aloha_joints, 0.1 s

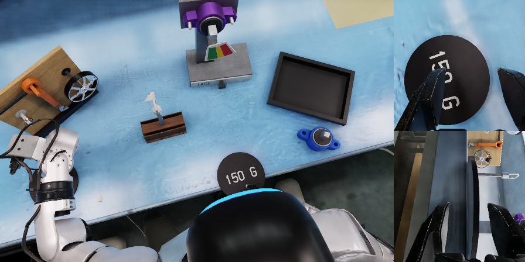R joints 23 -40 26 15 -94 -18 -66, 104 -103 0, 63 77 0, -1 1 100, 38. L joints -36 51 -15 19 -109 19 91, 272 375 49, 2 59 -80, 94 -29 -19, 50. Camera 80 40 720, 27 -6 -96, -23 -97 0
[-0.622, 0.887, -0.261, 0.327, -1.896, 0.324, 1.595, 0.61, 0.409, -0.694, 0.461, 0.261, -1.632, -0.314, -1.147, 0.47]

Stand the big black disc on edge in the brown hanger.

[-0.622, 0.887, -0.261, 0.327, -1.896, 0.324, 1.595, 0.61, 0.401, -0.680, 0.463, 0.261, -1.629, -0.313, -1.146, 0.00]
